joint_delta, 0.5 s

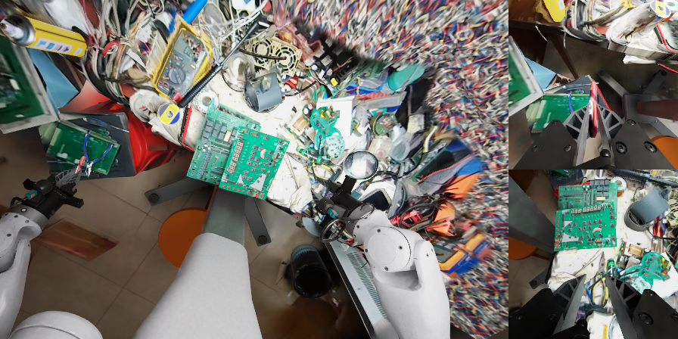R joints 106 19 -136 -120 6 27 57, 262 -163 152, -1 41 -91, 100 6 1, 28. L joints -5 72 51 -108 -29 10 -29, 0 448 78, 45 0 -89, 2 -100 1, 11. Camera 414 100 770, -27 -15 -95, 42 -91 2

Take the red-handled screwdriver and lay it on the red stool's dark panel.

R419492522594466422463499 L344545486778372509559489
